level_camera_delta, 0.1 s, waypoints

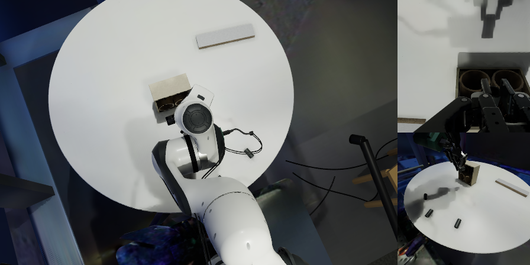R -44 1085 348, -12 93 34, -94 -1 -33, 18. Camera 1212, 0 97 25, 100 0 0

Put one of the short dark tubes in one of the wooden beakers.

R499501505500501499482
